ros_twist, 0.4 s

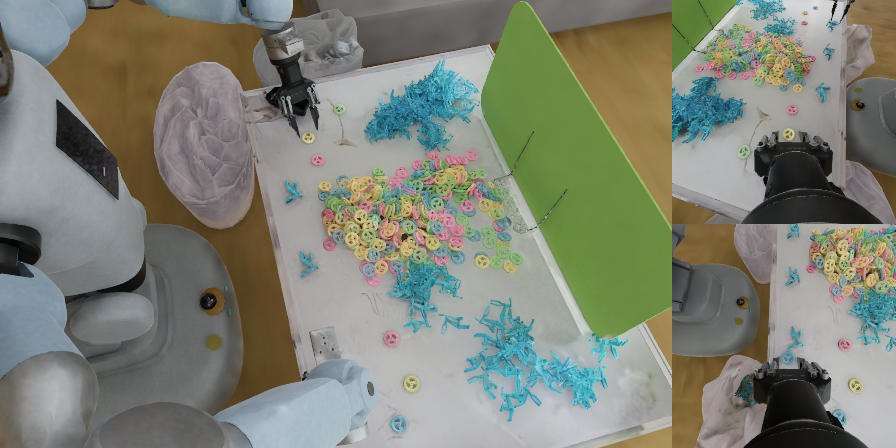R 372 -283 13, 0 30 -96, 100 1 0, 40. L 452 279 30, 13 -45 -88, -96 -26 -1, 46. Camera 344 -481 1005, 11 45 -89, 97 -23 0

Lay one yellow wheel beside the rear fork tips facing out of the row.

right_twist: {linear: {x: 0.000, y: 0.000, z: 0.000}, angular: {x: 0.00, y: 0.00, z: 0.00}}
right_gripper: {position: 0.041}
left_twist: {linear: {x: 0.000, y: 0.002, z: -0.025}, angular: {x: 0.00, y: 0.00, z: 0.00}}
left_gripper: {position: 0.046}
